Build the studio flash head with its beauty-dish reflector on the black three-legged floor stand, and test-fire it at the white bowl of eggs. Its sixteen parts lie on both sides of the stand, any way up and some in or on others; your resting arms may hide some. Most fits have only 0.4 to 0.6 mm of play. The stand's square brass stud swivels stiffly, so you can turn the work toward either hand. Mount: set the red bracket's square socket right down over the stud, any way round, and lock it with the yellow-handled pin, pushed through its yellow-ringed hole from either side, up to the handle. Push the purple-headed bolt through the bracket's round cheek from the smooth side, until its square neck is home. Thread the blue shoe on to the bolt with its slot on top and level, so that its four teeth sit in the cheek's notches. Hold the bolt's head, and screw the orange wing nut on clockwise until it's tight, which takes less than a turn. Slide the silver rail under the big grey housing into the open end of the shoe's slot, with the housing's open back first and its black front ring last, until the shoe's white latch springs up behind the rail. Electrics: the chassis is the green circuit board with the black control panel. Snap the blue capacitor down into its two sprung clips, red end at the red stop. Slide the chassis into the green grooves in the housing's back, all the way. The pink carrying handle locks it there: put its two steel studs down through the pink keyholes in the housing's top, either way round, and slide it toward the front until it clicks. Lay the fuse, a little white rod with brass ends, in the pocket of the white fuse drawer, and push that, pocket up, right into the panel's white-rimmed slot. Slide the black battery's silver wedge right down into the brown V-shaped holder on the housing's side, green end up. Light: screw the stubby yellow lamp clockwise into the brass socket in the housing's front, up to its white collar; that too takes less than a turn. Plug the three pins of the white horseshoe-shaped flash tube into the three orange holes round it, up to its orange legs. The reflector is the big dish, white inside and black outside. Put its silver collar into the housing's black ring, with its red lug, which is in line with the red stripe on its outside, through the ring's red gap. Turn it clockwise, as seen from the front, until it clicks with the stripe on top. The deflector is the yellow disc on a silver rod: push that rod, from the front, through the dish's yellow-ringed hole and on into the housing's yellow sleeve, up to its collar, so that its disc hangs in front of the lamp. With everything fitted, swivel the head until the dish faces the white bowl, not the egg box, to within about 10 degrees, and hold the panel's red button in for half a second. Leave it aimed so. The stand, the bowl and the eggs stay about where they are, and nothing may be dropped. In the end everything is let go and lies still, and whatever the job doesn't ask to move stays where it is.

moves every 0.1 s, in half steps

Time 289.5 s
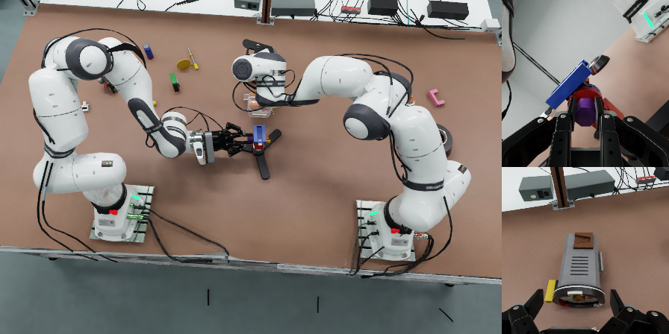C569 R511791475520575563595501469088e587695367 L505788388600495505507572431027e382686397

R498494504 L482530497498498510490
R500496502 L482530497498498510490
L482530497498498510490
L482530497498498510490
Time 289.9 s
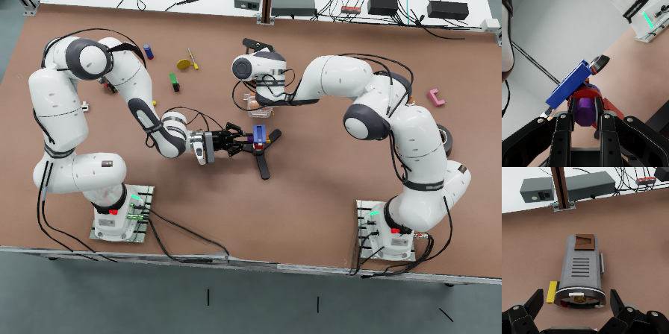C569 R511791475519575563595502469088e587695367 L505788388600495505507572431027e382686397

L482530497498498510490
R504514508 L482530497498498510490
R507526514498502500500 L482530497498498510490
R509538522 L482530497498498510490
R507546528496500500500 L482530497498498510490
R505548530 L482530497498498510490
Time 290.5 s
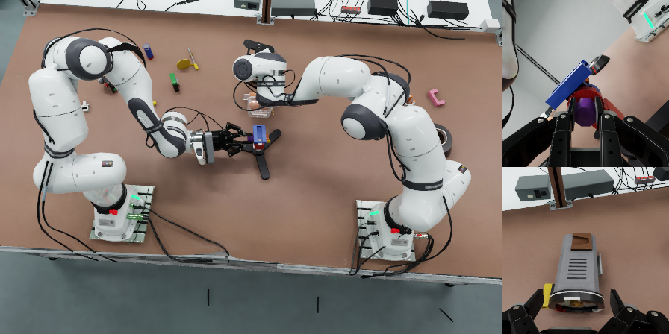C569 R513795477521575563595500468088e587697369 L505788388600495505507572431027e382686397

R503550532494500502500 L482530497498498510490
R503546530494500504500 L482530497498498510490
R501540528494500504500 L482530497498498510490
R499536522494500504500 L482530497498498510490
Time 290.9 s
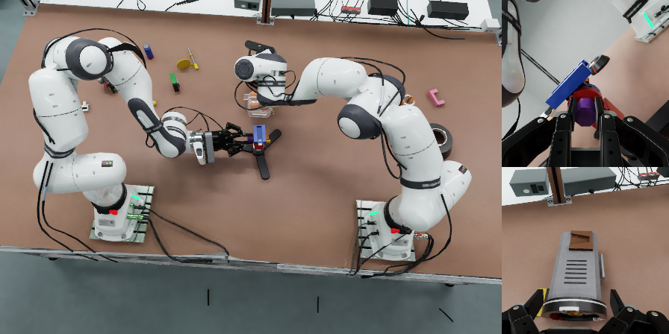C569 R514801481521575562595499469088e586702371 L505788388600495505507572431027e382686397

R497526514496502504500 L482530497498498510490
R496522512496502504500 L482530497498498510490
R496520510494502504500 L482530497498498510490
R498520510494502504500 L482530497498498510490
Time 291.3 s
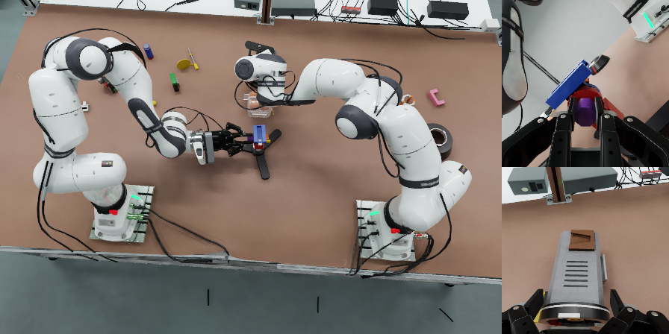C569 R514803483521575562595499468088e585705372 L505788388600495505507572431027e382686397

R500522512494502504500 L482530497498498510490
R502524510494502504500 L482530497498498510490
R500522508494502504500 L482530497498498510490
R498518504494502506500 L482530497498498510490
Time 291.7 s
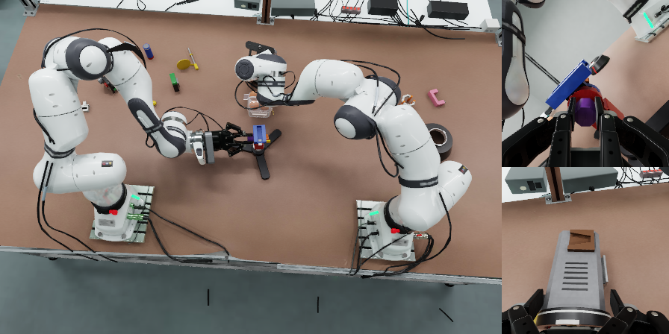C569 R515805484522575562595499468088e585707373 L505788388600495505507572431027e382686397

R496512502494500506500 L482530497498498510490
R496510500494500506500 L482530497498498510490
R498508500494502504500 L482530497498498510490
R500508500494502504500 L482530497498498510490
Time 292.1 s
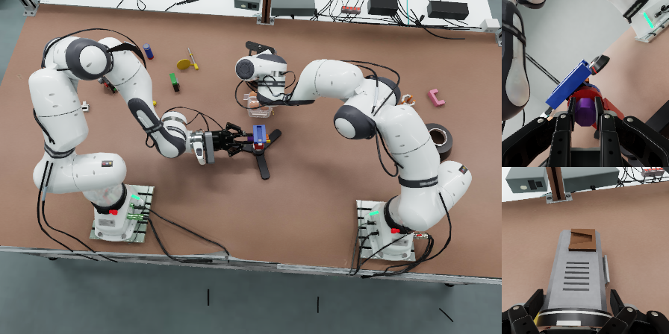C569 R515806484521576562595500468088e585707373 L505788388600495505507572431027e382686397

R500508500494502504500 L482530497498498510490
R498506500 L482530497498498510490
R498504498 L482530497498498510490
R498504496 L482530497498498510490
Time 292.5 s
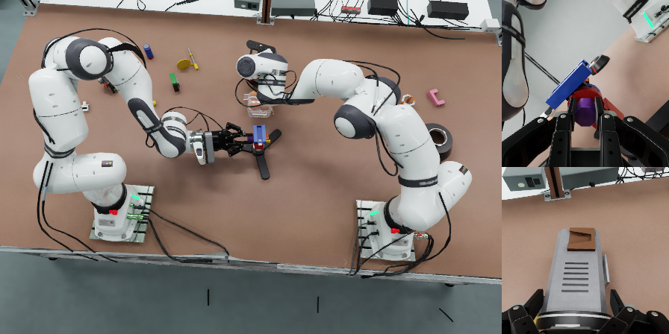C569 R515806485520577561595500468088e586708374 L505788388600495505507572431027e382686397

R496502496 L482530497498498510490
R498500496 L482530497498498510490
L482530497498498510490
L482530497498498510490
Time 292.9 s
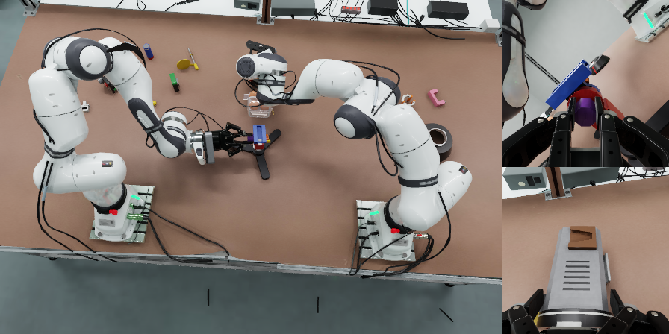C569 R514806485520577560595501468088e586708374 L505788388600495505507572431027e382686397

L482530497498498510490
R502500500500500500460 L482530497498498510490
R502500500500500500460 L482530497498498510490
R502500500500500500460 L482530497498498510490
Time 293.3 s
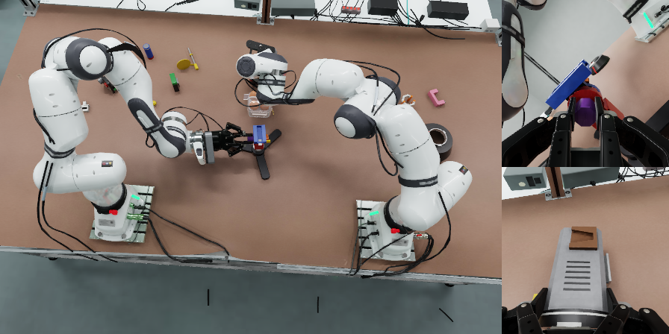C569 R514806485520577560595501468079e586708374 L505788388600495505507572431027e382686397

R502502498500500498460 L482530497498498510490
R502500498500500498460 L482530497498498510490
R502500498500500498460 L482530497498498510490
L482530497498498510490
L482530497498498510490
L482530497498498510490
L482530497498498510490
L482530497498498510490
L482530497498498510490
L482530497498498510490
L482530497498498510490
L482530497498498510490
L482530497498498510490
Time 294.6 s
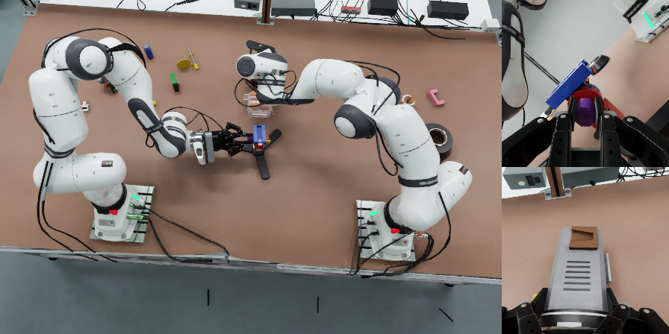C569 R515806484520577560595500468079e586708374 L505788388600495505507572431027e382686397

L482530497498498510490
L482530497498498510490
R500476500 L482530497498498510490
R500452500 L482530497498498510490
R500434498500494490490 L482530497498498510490
R500414498499486480490 L482530497498498510490
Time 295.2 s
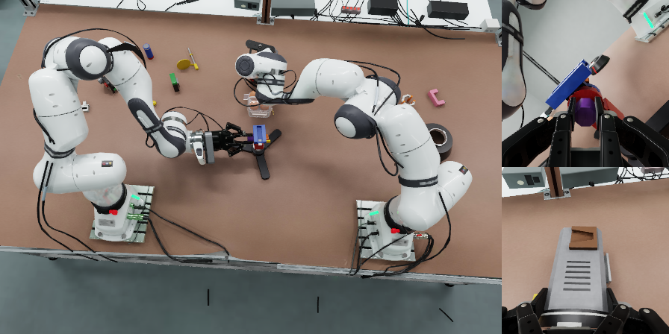C569 R515805484522577559595496469079e585707373 L505788388600495505507572431027e382686397

R498404496499480468490 L482530497498498510490
R496402492498476462490 L482530497498498510490
R493408486496474458490 L482530497498498510490
R491412484496472458490 L482530497498498510490
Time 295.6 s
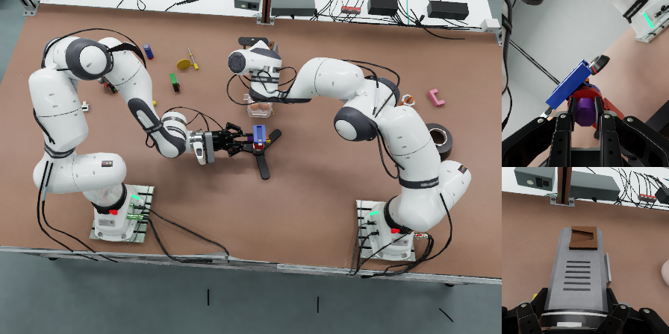C569 R516795482531574560595476481079e584705371 L505788388600495505507572431027e382686397

R493414482498472458490 L482530497498498510490
R497414480498472456490 L482530497498498510490
R499410478500472456490 L482530497498498510490
R501406478502472454490 L482530497498498510490
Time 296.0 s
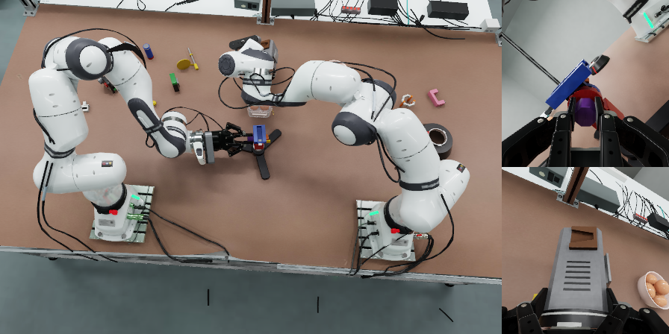C569 R515787476539570561589454496079e581704367 L505788388600495505507572431027e382686397

R501404478504472452490 L482530497498498510490
R503404474504472452490 L482530497498498510490
R505404472504470452490 L482530497498498510490
R507406468504470452490 L482530497498498510490
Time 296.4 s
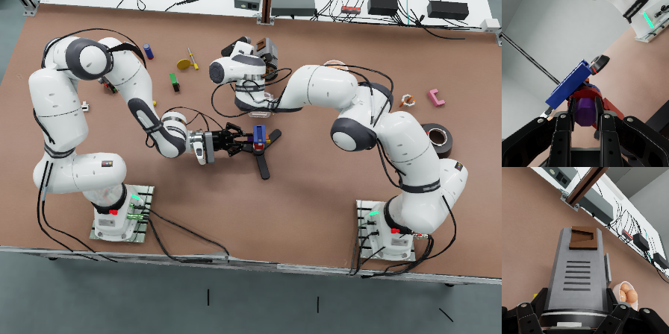C569 R514779470546562564575435509079e578702362 L505788388600495505507572431027e382686397

R510406462504470452490 L482530497498498510490
R514408455504472450490 L482530497498498510490
R516410451504472450490 L482530497498498510490
R516410447504472448490 L482530497498498510490
